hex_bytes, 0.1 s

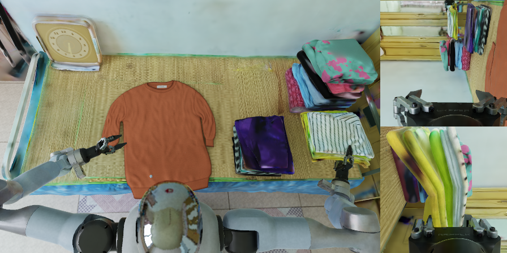R 815 1082 377, 42 5 91, 3 -100 5, 48. L -235 1072 399, 90 -3 42, 3 100 1, 102. Camera 1318, 6 91 40, 100 -6 0

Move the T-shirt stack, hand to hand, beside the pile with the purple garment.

7D878A82C7F38017FEF89800800800800800800000
